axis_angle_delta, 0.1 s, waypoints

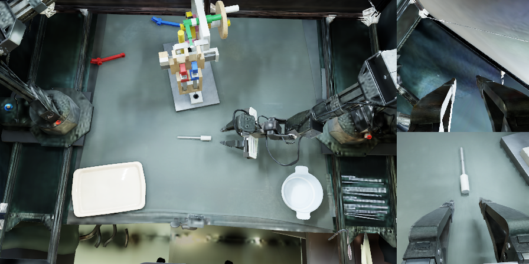R -54 -68 43, 1 84 -54, 100 -2 -1, 32. L 280 -14 435, 36 -88 -30, 62 -1 78, 26. Camera -303 -5 972, 27 2 -96, 4 -100 -1

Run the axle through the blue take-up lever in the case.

right position: 0.0 0.1 0.1; rotation: 0.33 -0.07 0.94 0.6; gripper: 3.2
left position: 3.6 3.0 -3.4; rotation: 0.77 0.52 0.38 10.0; gripper: 2.5
